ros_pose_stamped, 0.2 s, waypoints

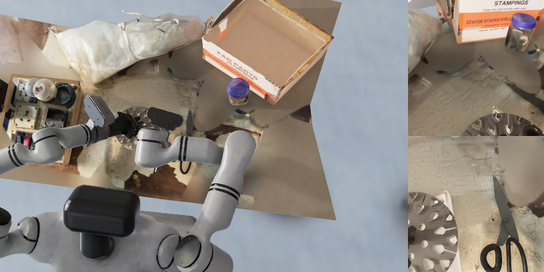R 266 -101 114, 9 -8 -99, -17 -98 6, 10. L 354 22 105, 40 -55 -73, -73 -67 11, 14. Camera 79 -243 1462, 19 4 -98, 12 -99 -2
right_pose: {position: {x: 0.2657, y: -0.1013, z: 0.1138}, orientation: {x: 0.995, y: -0.081, z: 0.048, w: 0.034}}
right_gripper: {position: 0.0104}
left_pose: {position: {x: 0.3545, y: 0.0225, z: 0.1051}, orientation: {x: 0.860, y: -0.354, z: 0.313, w: 0.194}}
left_gripper: {position: 0.0136}

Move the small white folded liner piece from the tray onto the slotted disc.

right_pose: {position: {x: 0.2656, y: -0.1005, z: 0.1138}, orientation: {x: 0.996, y: -0.074, z: 0.049, w: 0.034}}
right_gripper: {position: 0.0005}
left_pose: {position: {x: 0.3544, y: 0.0257, z: 0.1018}, orientation: {x: 0.861, y: -0.353, z: 0.311, w: 0.191}}
left_gripper: {position: 0.0000}
